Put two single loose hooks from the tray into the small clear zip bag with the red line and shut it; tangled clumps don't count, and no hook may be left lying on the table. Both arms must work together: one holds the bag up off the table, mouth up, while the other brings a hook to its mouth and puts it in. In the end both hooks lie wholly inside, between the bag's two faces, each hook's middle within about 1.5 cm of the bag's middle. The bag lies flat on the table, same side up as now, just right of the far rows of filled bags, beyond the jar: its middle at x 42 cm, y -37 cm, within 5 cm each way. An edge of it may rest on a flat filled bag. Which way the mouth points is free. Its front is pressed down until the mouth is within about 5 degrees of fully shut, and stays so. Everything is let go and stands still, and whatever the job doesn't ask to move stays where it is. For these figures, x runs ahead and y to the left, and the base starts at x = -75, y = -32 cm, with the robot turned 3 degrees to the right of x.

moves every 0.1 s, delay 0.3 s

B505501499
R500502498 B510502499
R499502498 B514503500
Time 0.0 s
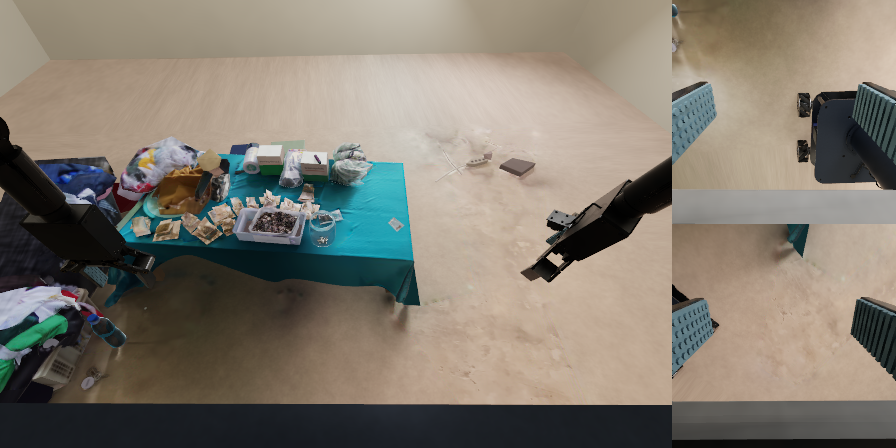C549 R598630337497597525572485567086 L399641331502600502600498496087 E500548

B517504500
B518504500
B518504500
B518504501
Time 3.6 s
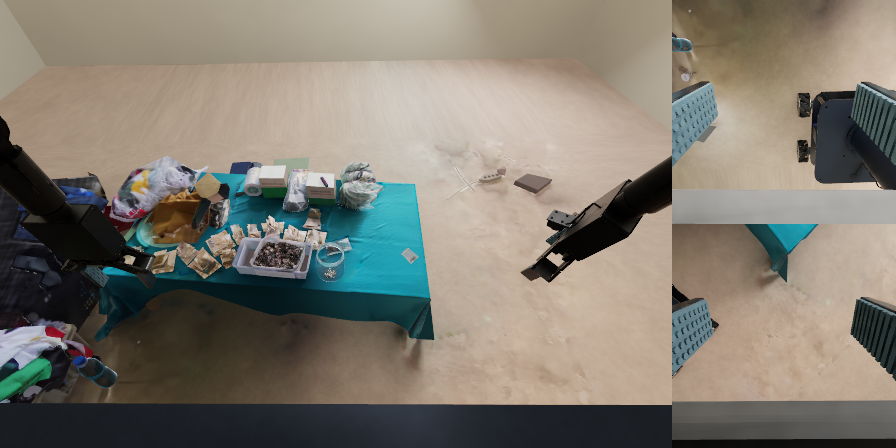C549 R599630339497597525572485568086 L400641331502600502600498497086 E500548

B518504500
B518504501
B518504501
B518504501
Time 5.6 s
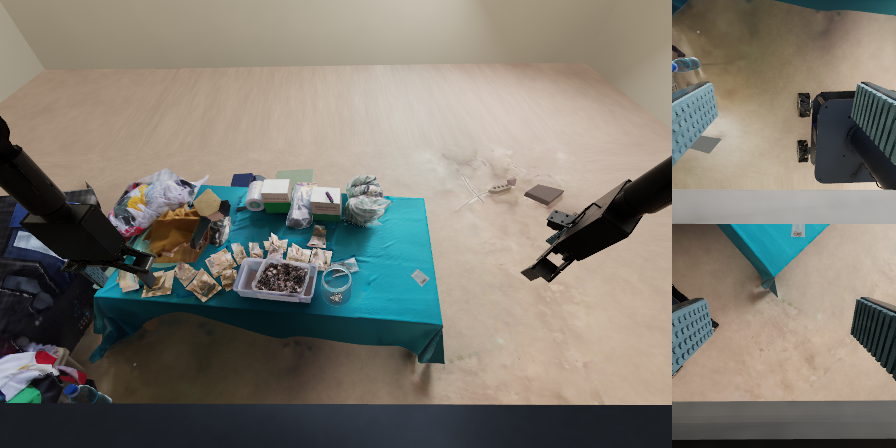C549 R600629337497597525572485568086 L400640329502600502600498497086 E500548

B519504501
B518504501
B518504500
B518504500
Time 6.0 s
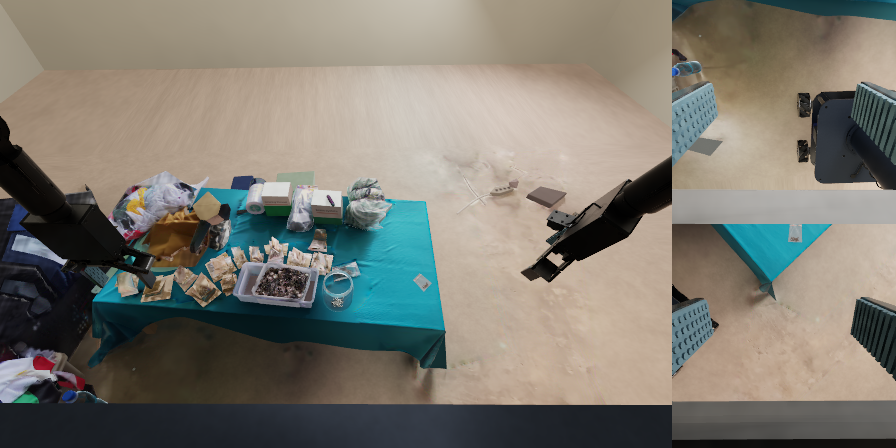C548 R598628342497597525571485568086 L399639332502600502600498498086 E500548

B518504501
B518504501
B519504501
B519505501
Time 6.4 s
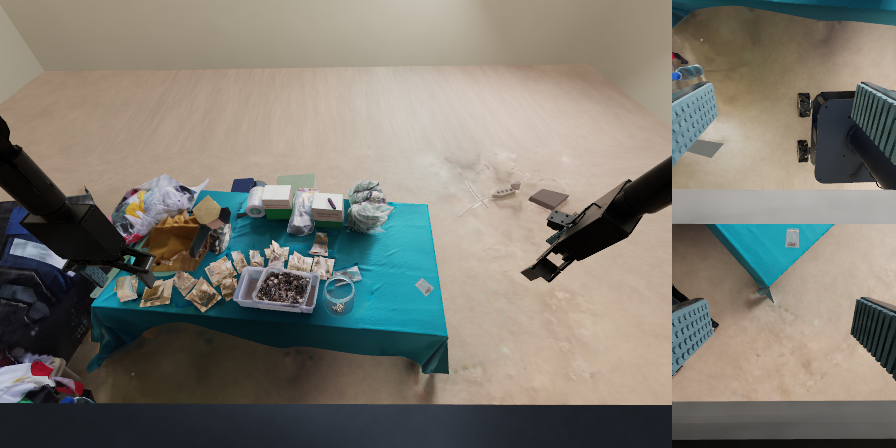C549 R598630340497597525571485568086 L399641331502600502600498498086 E500548

B519505500
B518504500
B518504501
B518504501
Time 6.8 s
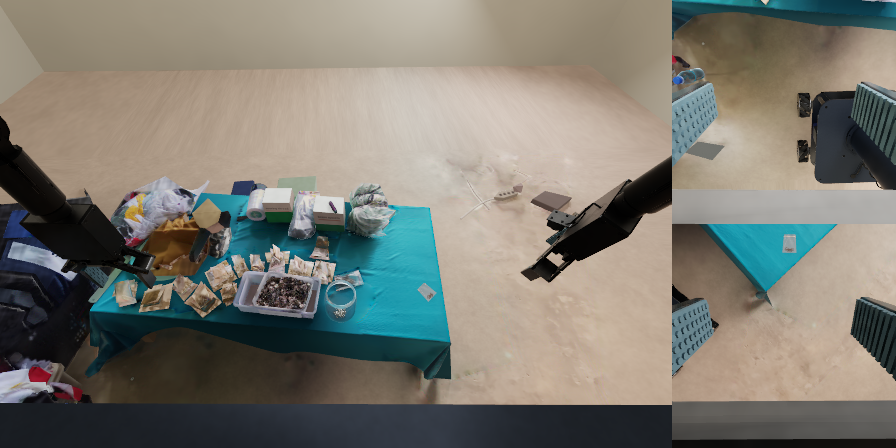C549 R600629338497597525572485567086 L401640330502600502600498497086 E500548

B518504500
B518504500
B518504501
B518504501
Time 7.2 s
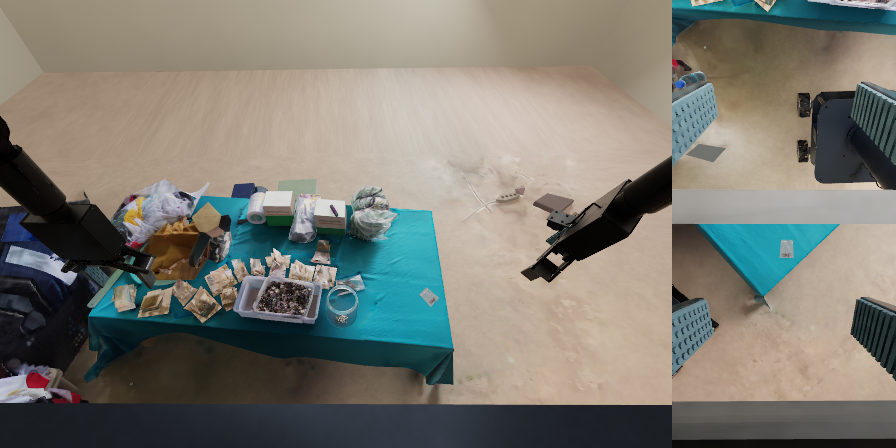C549 R599626337497597525572485568086 L400637330502600502600498497086 E500548

B518504501
B519504501
B519504500
B519504500
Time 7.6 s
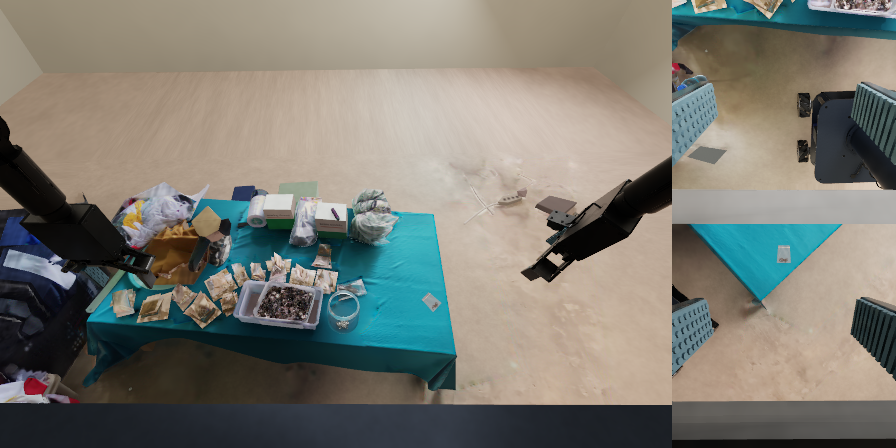C549 R600628342497597525572485567086 L400639335502600502600498497086 E500548

B518504501
B518504501
B518504501
B518504501
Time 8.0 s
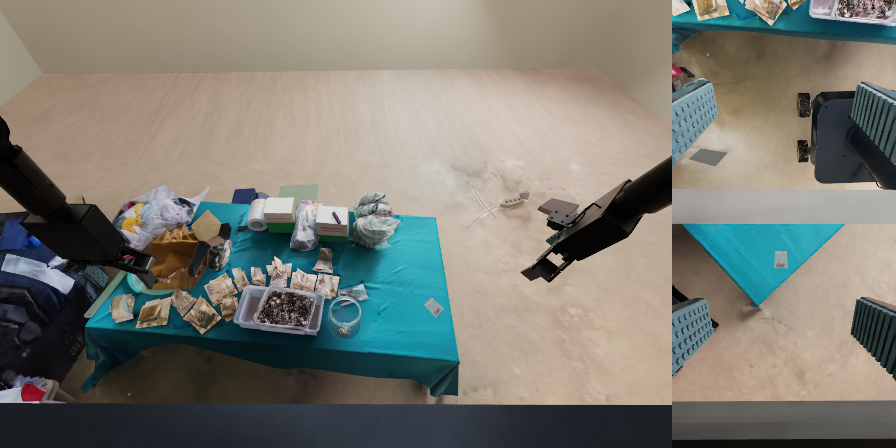C548 R598630342497597525572485568086 L399641333502600502600498498086 E500548

B518504500
B518504500
B518504501
B518504501
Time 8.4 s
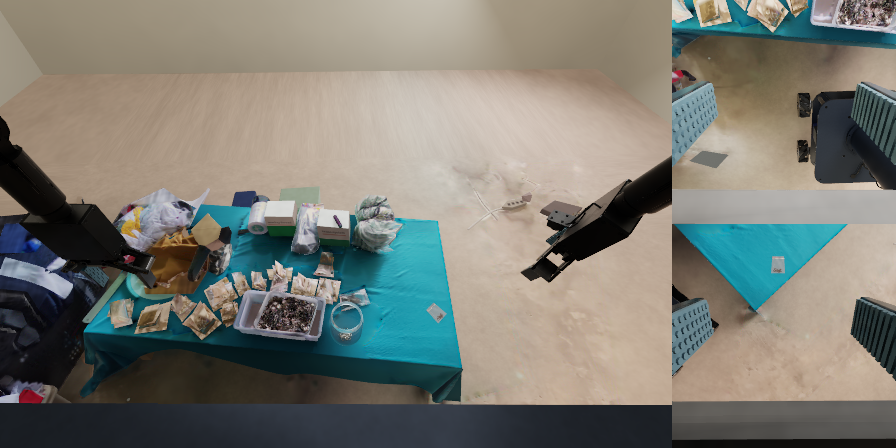C548 R598632341497597525572485568086 L399642333502600502600498497086 E500548

B518505501
B518505500
B519504500
B519504501
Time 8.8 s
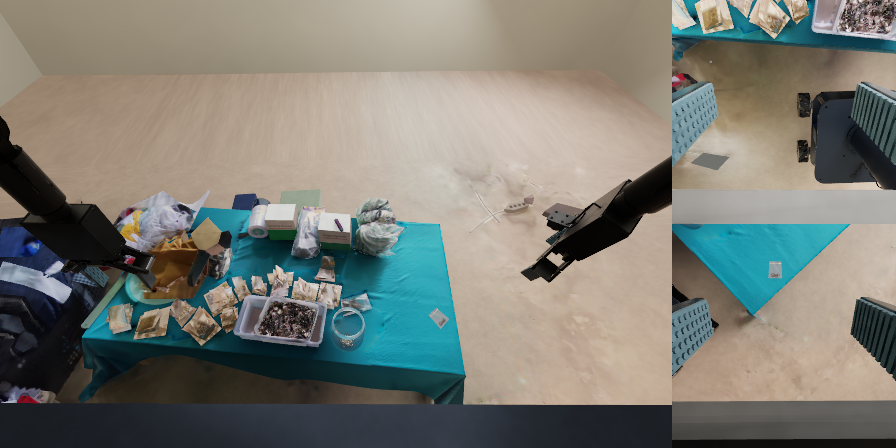C549 R597630340497597525572485568086 L398641331502600502600498497086 E500548

B519504501
B518504500
B518504500
B518504501
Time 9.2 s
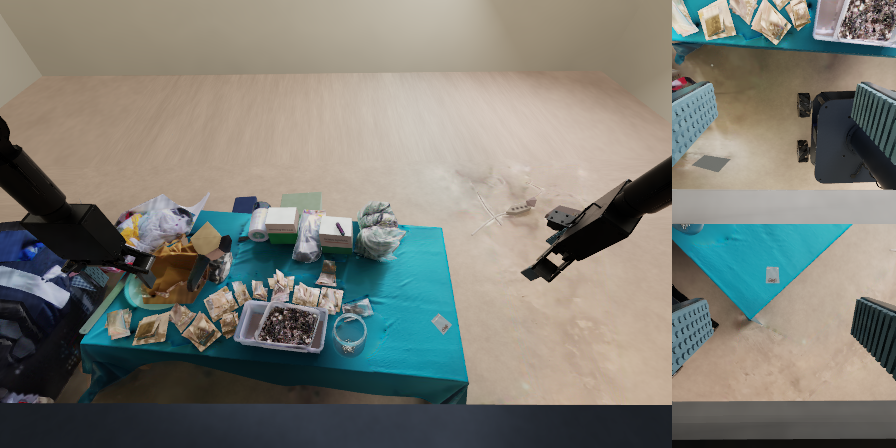C548 R598628342497597525572485568086 L399638334502600502600498497086 E500548

B518504501
B518504501
B518504500
B518504500
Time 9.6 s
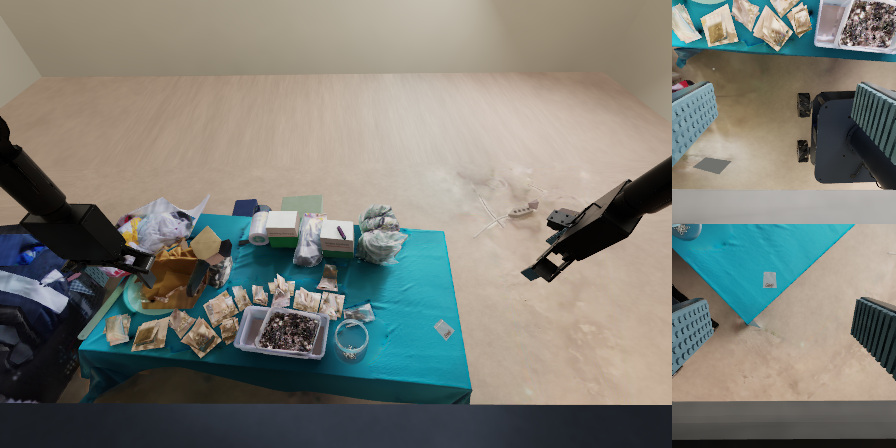C548 R595630340497597525572485567086 L395641333502600502600498497086 E500548

B518504501
B518504501
B518504501
B519504501
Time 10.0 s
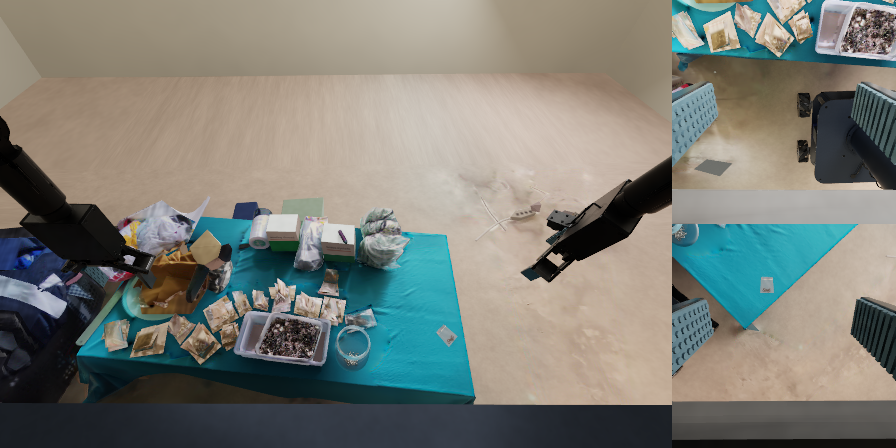C548 R595628341497597525572485567086 L396639334502600502600498497086 E500548

B519504500
B519504500
B518504501
B518504501
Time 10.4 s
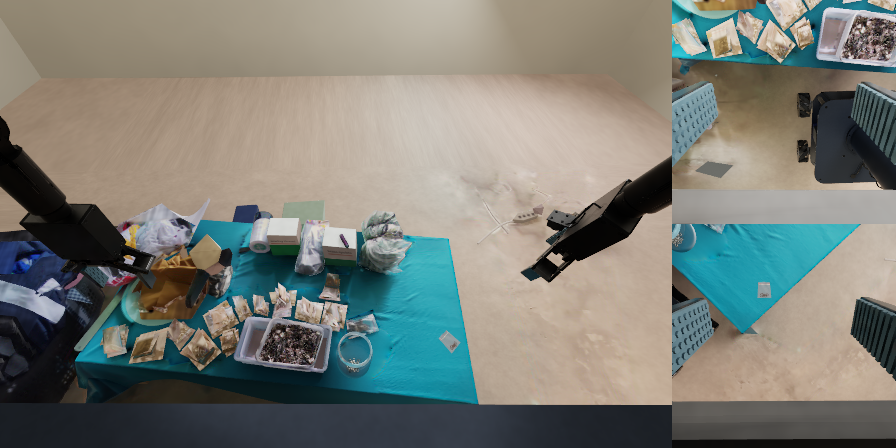C548 R598628342497597525572485568086 L399638333502600502600498498086 E500548

B518504500
B518504501
B518504501
B513503500
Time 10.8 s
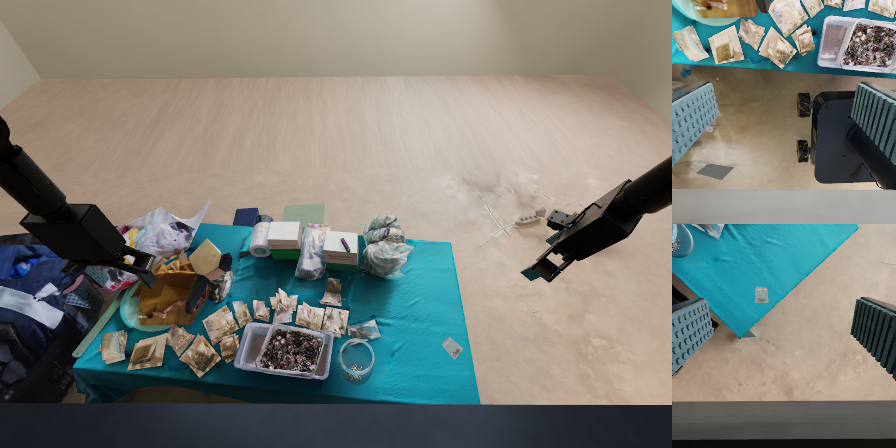C549 R598631338497597525572485567086 L399641331502600502600498496086 E500548

B509503500
hold
hold
hold
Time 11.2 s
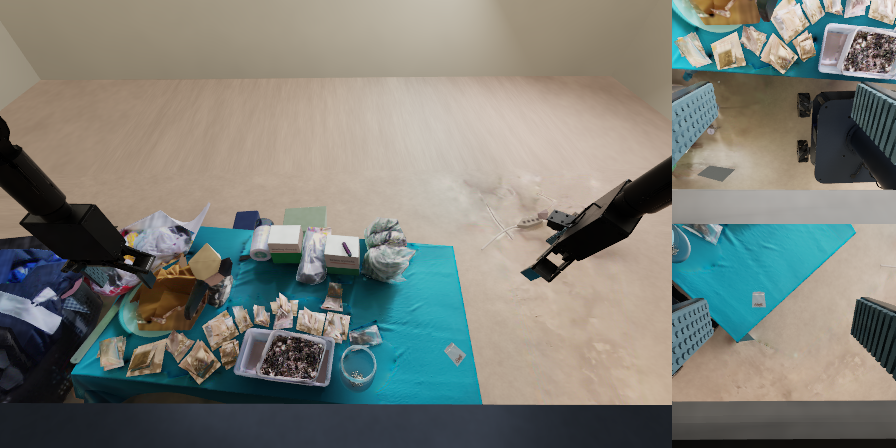C549 R596631340497597525572485568086 L397641331502600502600498498086 E500548

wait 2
R501506500500500500485 L503504500
R501512499500500501485 L506509500501500499500
R502525496501500502489 L513518500502501498500
R503537495501501503500 L519525499502501497500
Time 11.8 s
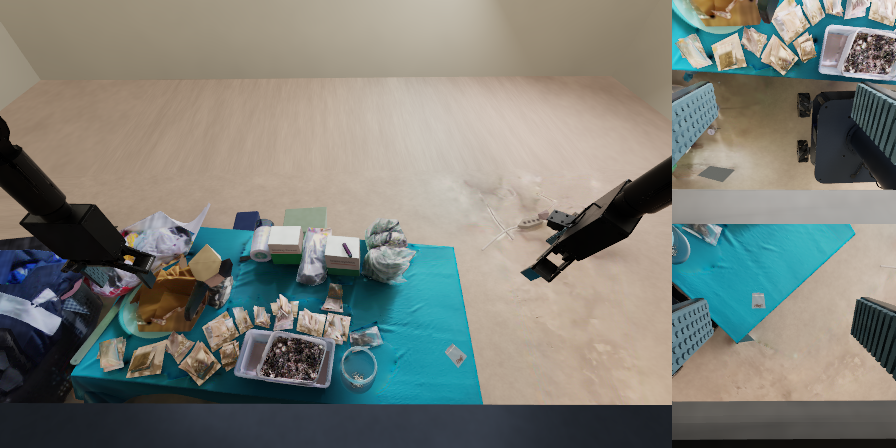C549 R596631340497597525572485568084 L397642331502600502600498498086 E500548

R505549492500501504500 L526534499502501496500
R505557491501500504500 L531541499503502496500
R506560490501501504500 L533544498503502495500
R505561489500501504500 L533545498503502495500
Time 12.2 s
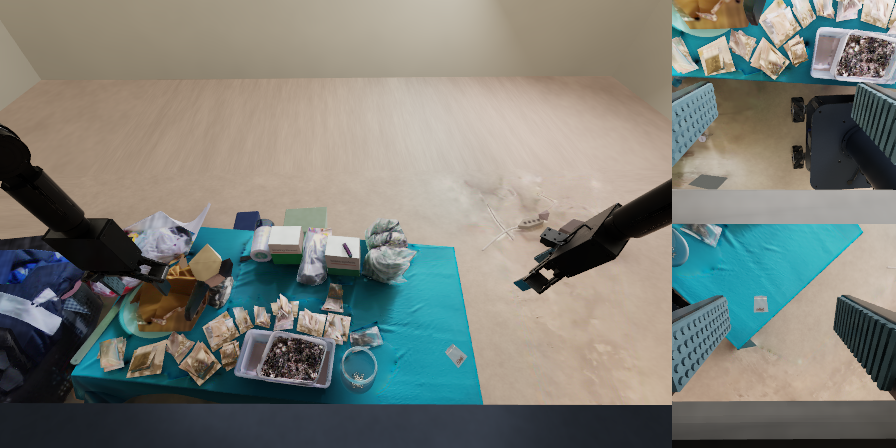C549 R597641340494596526573486567068 L402648331505600505600495497086 E500548

R505561489500501504500 L533546498503502495500
R505561490501501505500 L534546498503502495500
R505562489501500504500 L534545498504502495500
R505562489500501504500 L535545498504502495500
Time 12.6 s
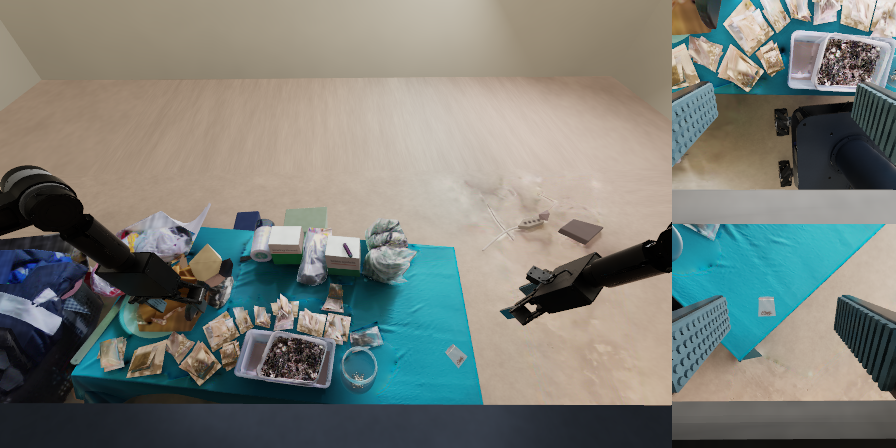C549 R598669336487595528574490567069 L418669331513599510599487494086 E500548

R503561489500501505500 L534545498503502495500
R504561489501501505500 L534545498503502495500
R501561491501501504500 L535545498503502495500
R500561494500501504500 L535545497503502495500
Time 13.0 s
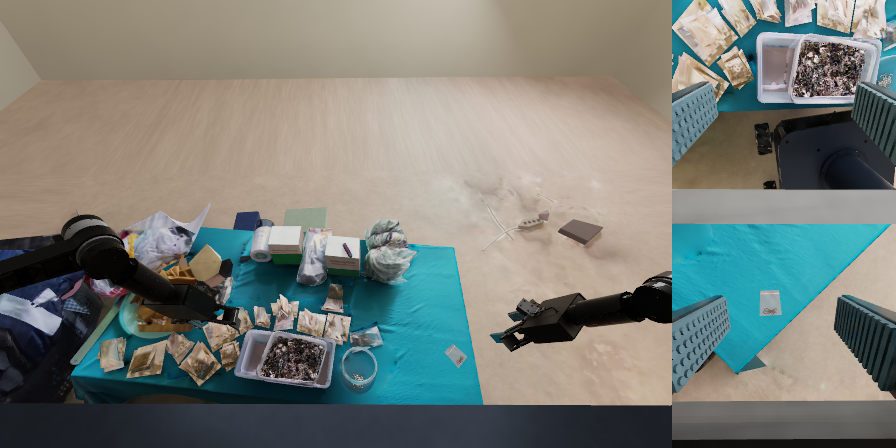C549 R601695333482593530575493566069 L432689331521597515598480490086 E500548

R495561499500500504500 L534544497503502495500
R491559504500501504500 L534543498504502495500
R492550507 L529536498503501496500
R489541508500502502500 L524529498502501497500
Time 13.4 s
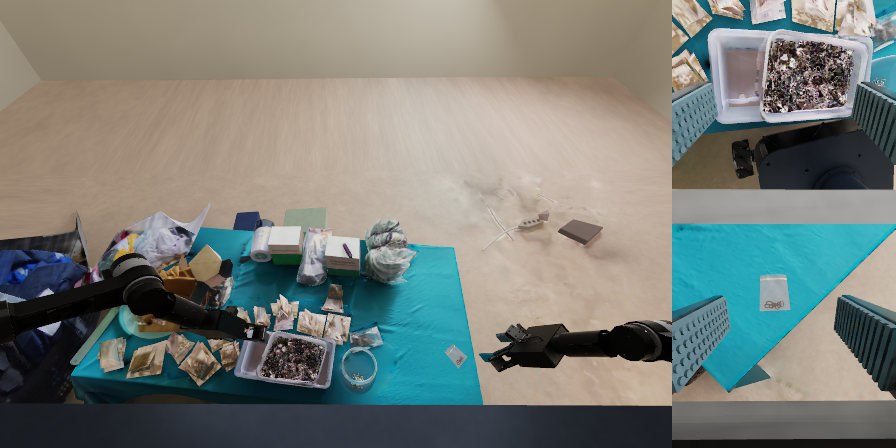C549 R602717331477592532575496566069 L445706331528594519596474487086 E500548

R491528505 L516520499
R493517502 L511512499501501498500
R496508501 L505505499
R499502501 L501502499
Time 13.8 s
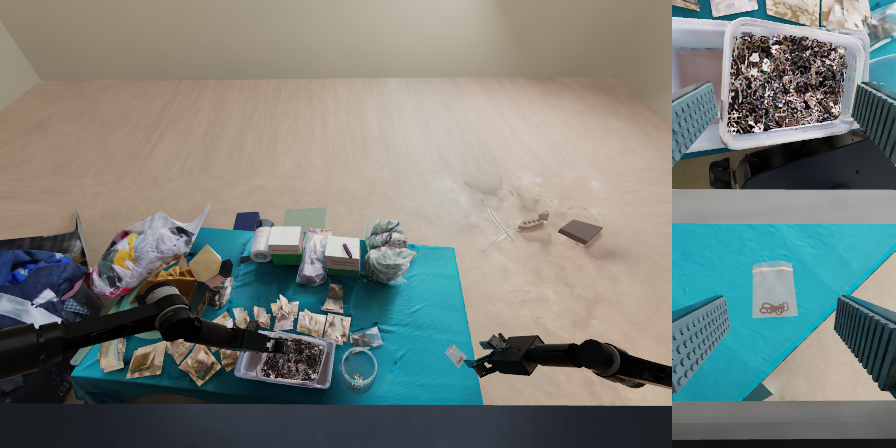C549 R599739334474591533575498566069 L457721330534591523594469484086 E500548

hold
hold
hold
R498504501500498501500 L504500500499500504500
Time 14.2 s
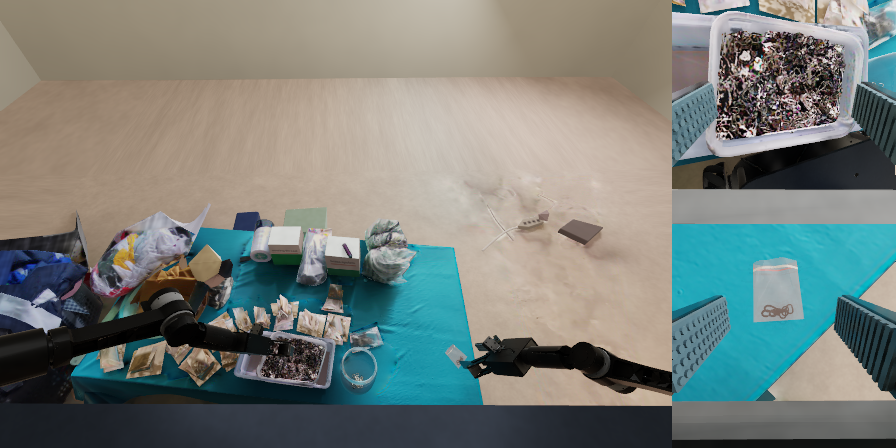C549 R597743335473591533576499565069 L460725330535591523593468483086 E500548

R497509502 L506500500499500507500
R493517503500498501500 L513500502500500513500
R491524505500495500500 L519501502499500519500
R491521505 L522500502499501522500
R492516504 L527498500498500520500
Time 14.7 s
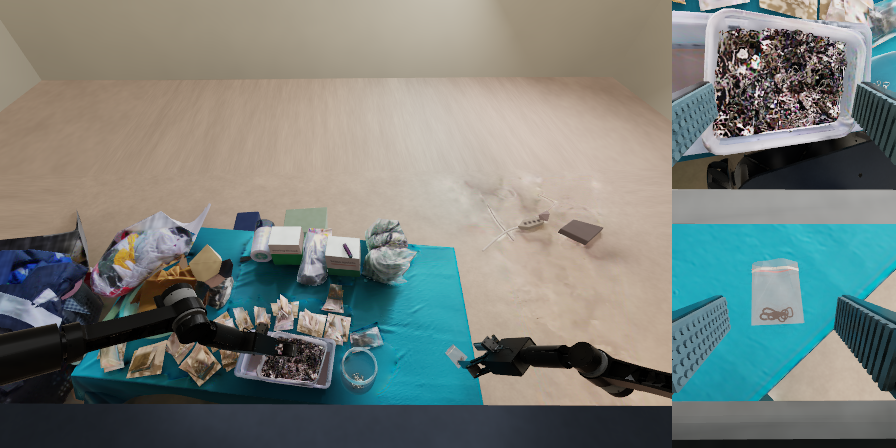C549 R597746336472590532574499567069 L461725330527594522596476485086 E500548

R494513503 L521498500499500514500
R495510503 L514498500500500509500
R497505501 L506499500500500504500
L503499499
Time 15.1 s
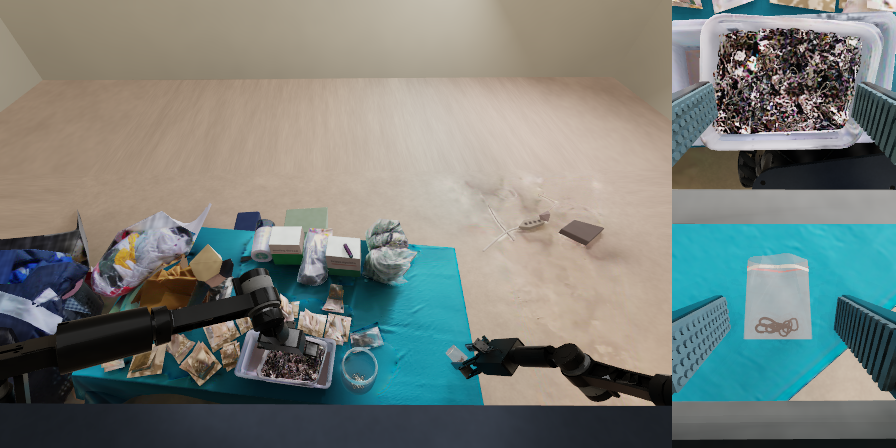C549 R594755338471590531572499569069 L470726331499598520599504485086 E500548

hold
hold
hold
R500500500500500500495
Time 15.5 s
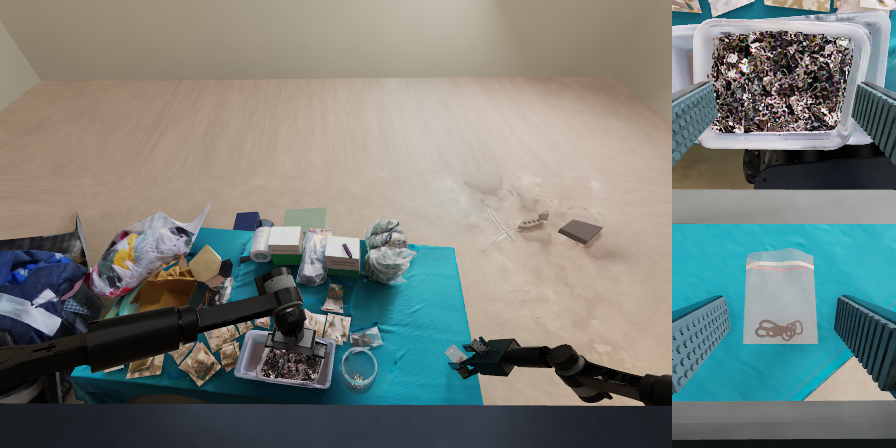C549 R593757338471590531572500569069 L472725331494598520598510485086 E500548

R500500500500500500495
R500499500500500500495
R500500500500500500493
R501500500500500500493
R499499500500500500493
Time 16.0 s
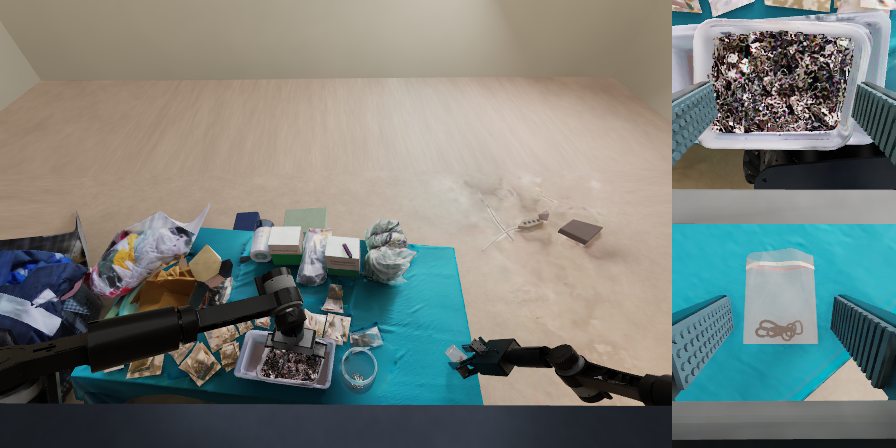C549 R593757338471590531572500569065 L472725331494598520598510485086 E500548

R500500500500500500493
R500500501500500500493
R500500500500500500493
R501500500500500500493
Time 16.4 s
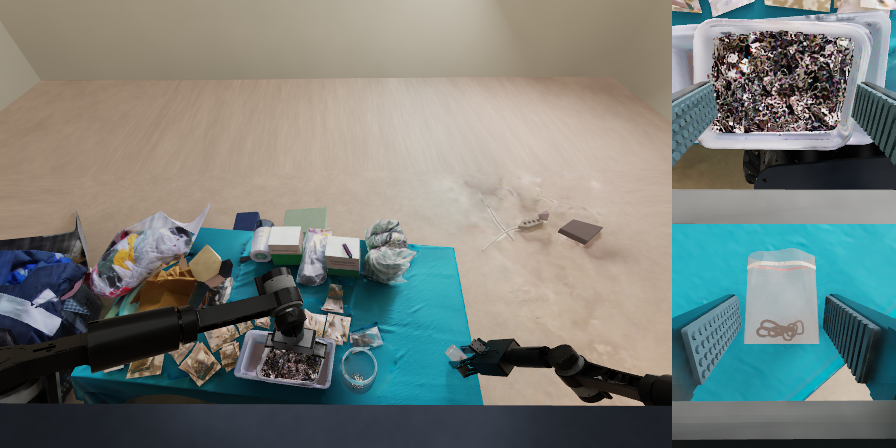C549 R593757338470590531572500569055 L472725331494598520598510485086 E500548

R500500500500500500495
R500500500500500500495
R500500500500500500507
hold
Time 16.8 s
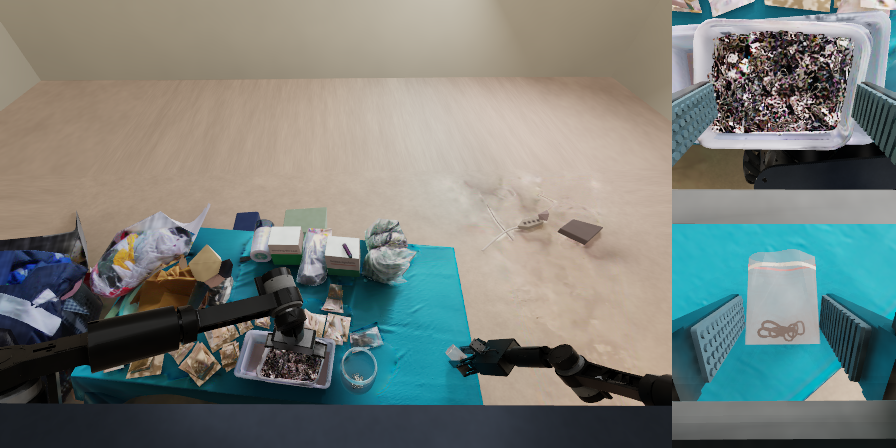C549 R593756338470590531572500569051 L472725331494598520598510485086 E500548

hold
hold
R500493500501498501500 L501500501500500500460
R500487500501496501500 L502499501500500500460
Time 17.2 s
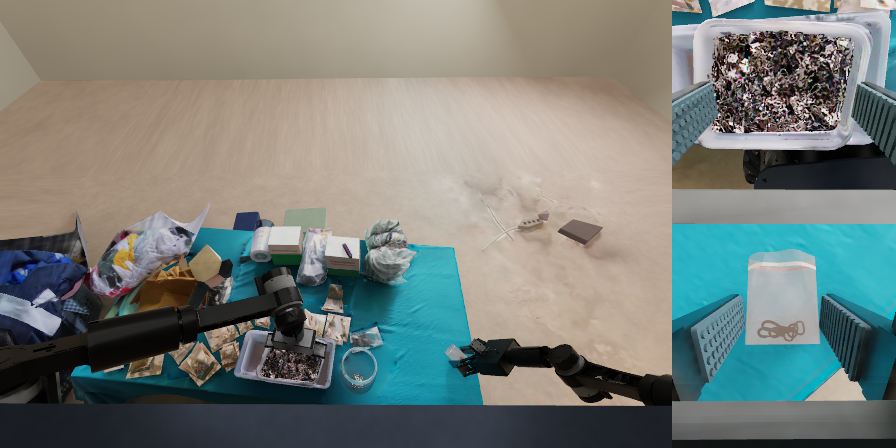C549 R593756338470590531572500569051 L472725331494598520598510485086 E500548

R498475500503494503500 L504498501501501499460
R498463502505492505500 L506498502502501499460
R485460504508501507500 L508498504503500498480
R485477503507505505500 L505499503502500499495
R477477500502508505500 L506499502503501499500
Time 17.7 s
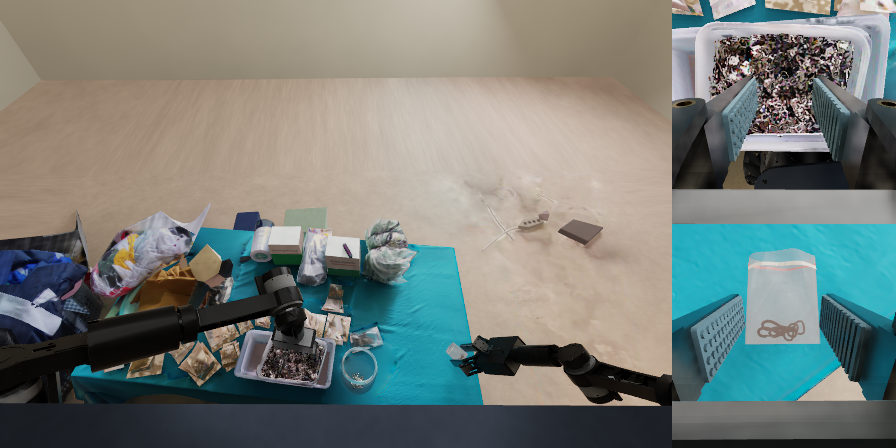C549 R592749337465588531566500575051 L472725332494598521598510485032 E500548

R483481503502505503500 L505499502
R496494501503501501500
R502500500503501501500
R501502500503501502500 L499502500
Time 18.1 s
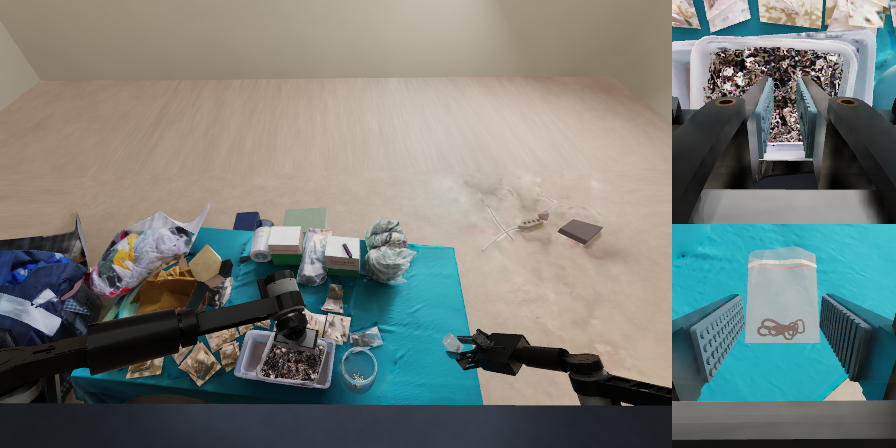C549 R584737339460583540570499572051 L475724333495597525599508485016 E500548

R501502500505501502500 L499502500
R479488505504508502500 L505503503502501498500
R477484504505509502500 L505498503
R489489499507503501500 L501494501
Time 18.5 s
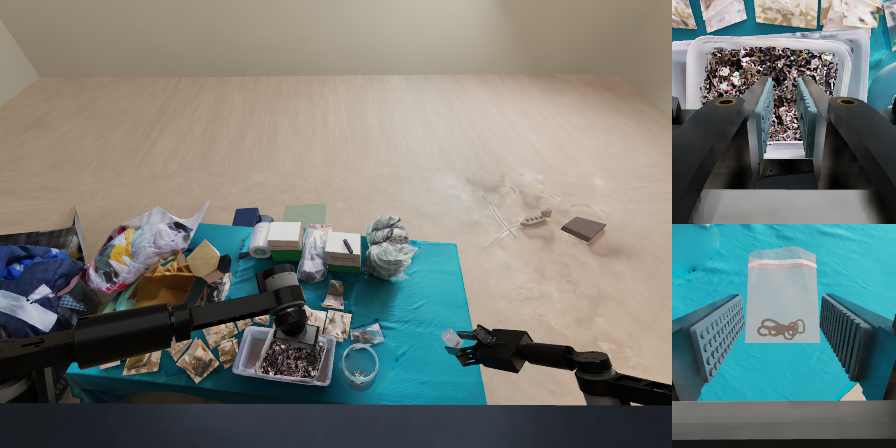C548 R588728342460581542571498571052 L480716337496597525598508484016 E500548

R502494499507501501500 L500494499
R501493500506499502500 L500494499
R500494500505498502500 L499495499
R500493500504498502500 L499494498
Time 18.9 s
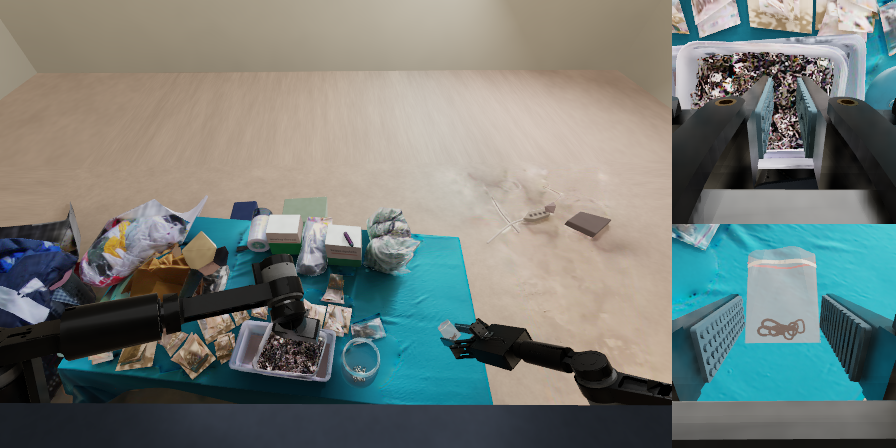C549 R581718338465579550578496562052 L481710333499596527598506483016 E500548

R500493500504497504500 L499493498
R477479504510506508500 L505492502503500499500
R453466506517514512500 L512496504507501497500
R440459503519515512500 L514500504508502495500
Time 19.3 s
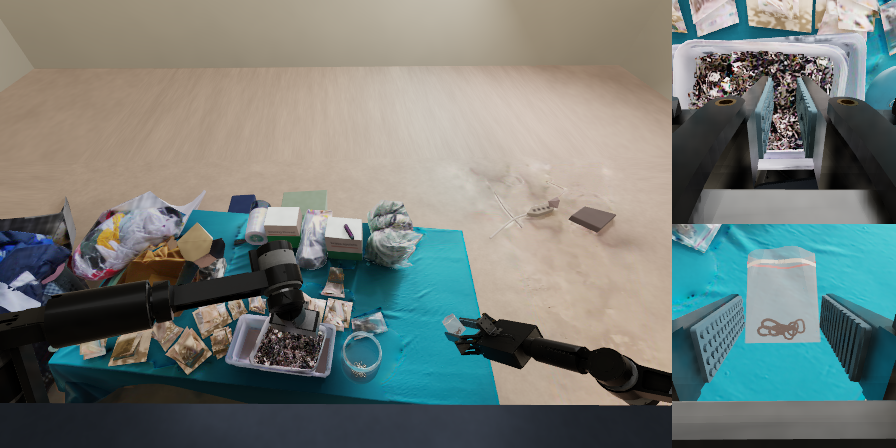C549 R579707340463577552577495563052 L478699334498596527598506484016 E500548

R442465498515515513500 L511504503507502495500
R441469496515511512500 L508506503507501496500
R439474491514505511500 L505505501505501497500
R439478487513500510500 L503504501504501498500
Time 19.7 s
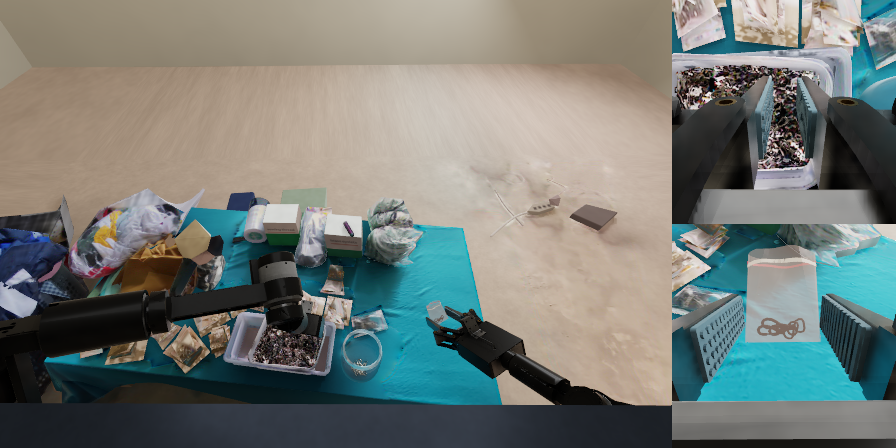C549 R564692342465558574589495546052 L485698336504593536598503483016 E500548

R439482483512494509500 L501502501
R441487480511490507500 L501501500
R450489482510490505500 L501498501
R459489485509491505500 L500496501
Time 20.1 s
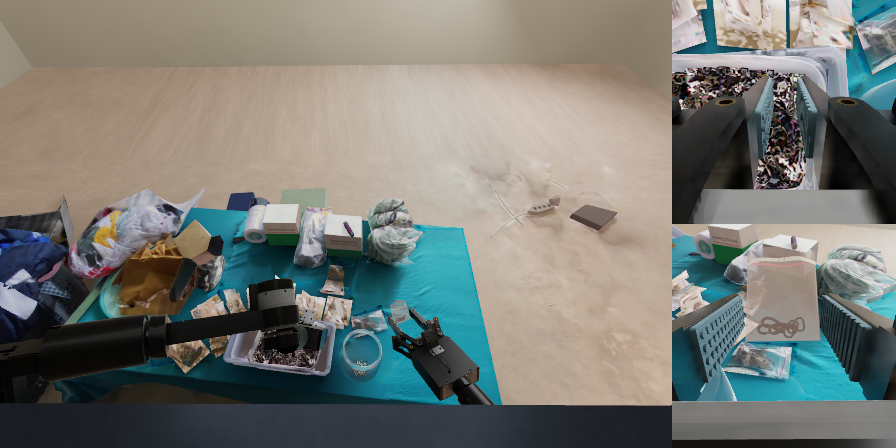C549 R538686338461537585591500541052 L487704336508590543598500481016 E500548

R473489490506494504500 L500494502
R484489495504497502500 L501492502
R495490499502499502500 L501490502
R501490500 L500489502
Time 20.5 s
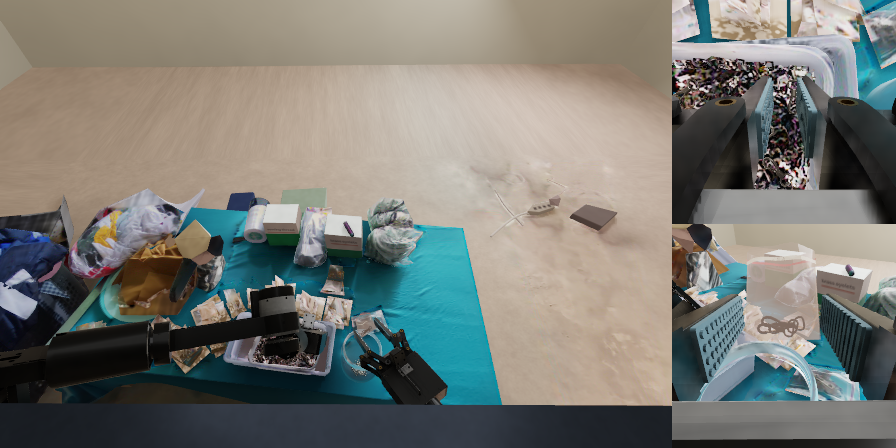C549 R518686331448523582584499553052 L487708336508590543598500481016 E500548

R503490501 L501489502
R503490502 L501489502
R503490502 L500493501
R503490501 L500496500
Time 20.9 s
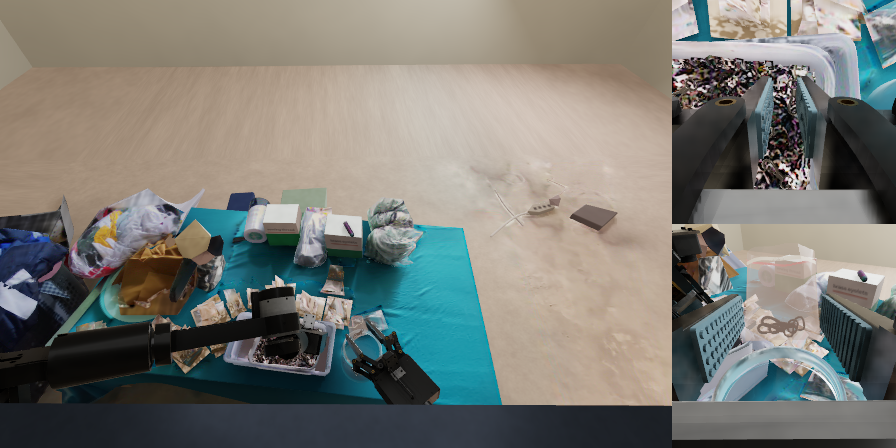C549 R515686329446521582583499555052 L487708336508590543598500481016 E500548

R502494501 L500498500
R501496501
R500498500
R500499500
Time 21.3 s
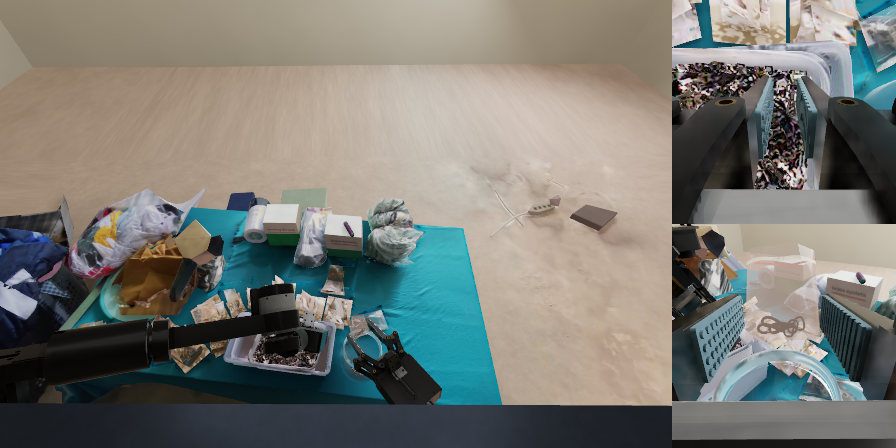C549 R515685329446521582583499555052 L488706336508590543598500481016 E500548

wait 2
L501502500
L502504500
L502505499
L502505499
L502503500
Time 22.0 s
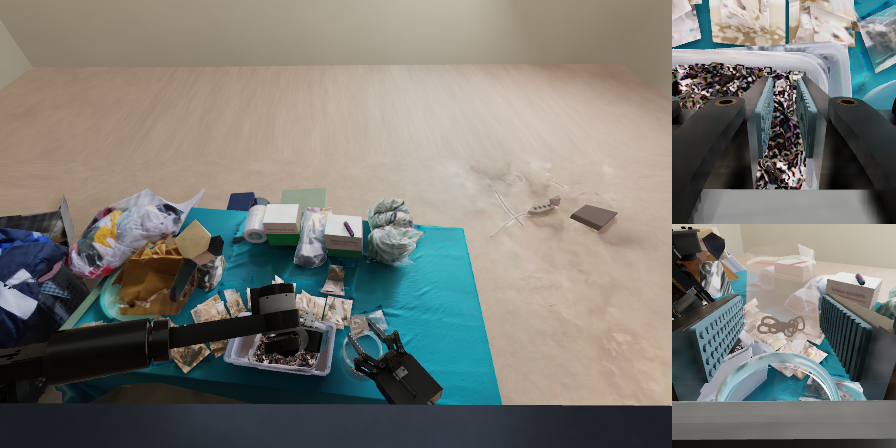C549 R516684329446521582583500555052 L488706336508590543598500481016 E500548

L501500500
hold
hold
L500503500
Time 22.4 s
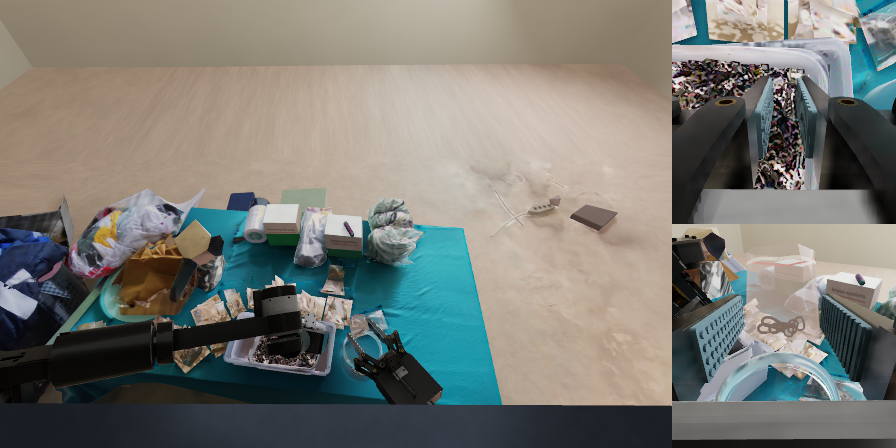C549 R516684329446521582583500555052 L488708336508590543598500481016 E500548

L501505500
L501504500
L501504499
L500505499
L501505499
L501503500
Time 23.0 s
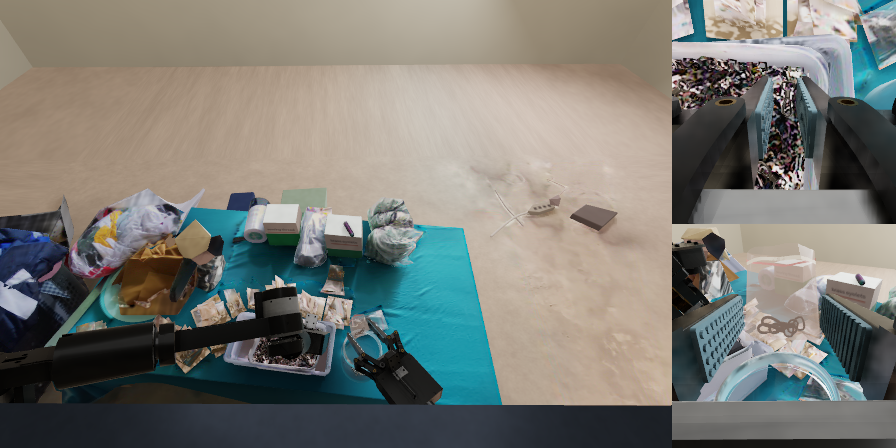C549 R516684329446521582583500555052 L489709336508590543598500481016 E500548

hold
L501502499
hold
hold
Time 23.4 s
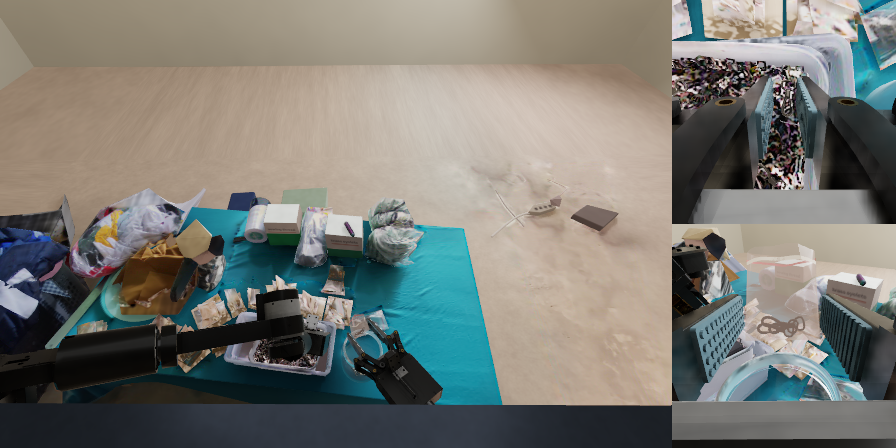C549 R516684329446521582583500555052 L489710336508590544598501481016 E500548

hold
hold
L501501499 B500500505
L501502499 B500500506
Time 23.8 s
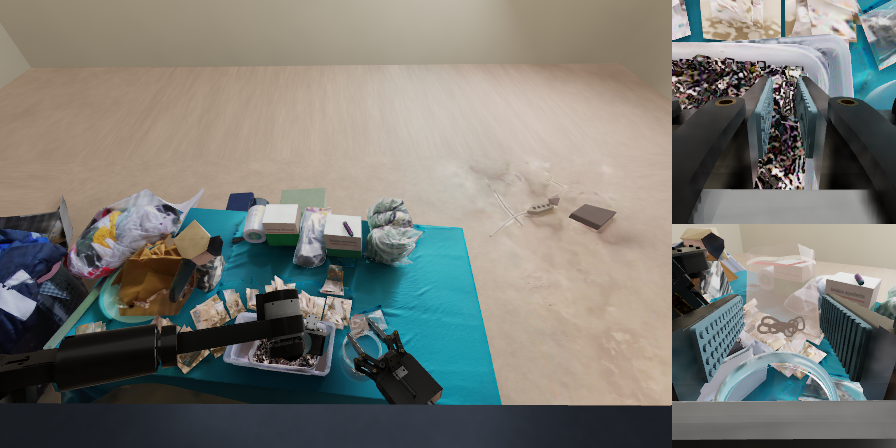C549 R516684329446521582584500555052 L489710336508590544598501481016 E500548

L502502499 B500500508
L502502499 B500499510
L502502499 B500499513
L502502499 B500499515
